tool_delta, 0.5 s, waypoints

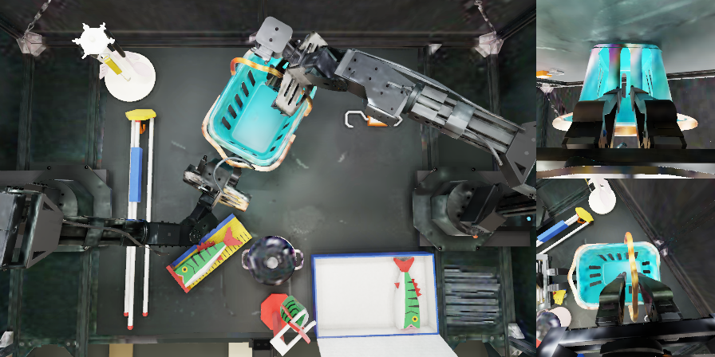R 25 679 257, -51 83 25, 46 1 89, 15. L -63 802 113, 39 52 76, -89 1 45, 6. Camera 888, 1 100 9, 100 -1 0

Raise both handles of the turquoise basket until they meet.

R511471487504504503499 L434498479501512499499
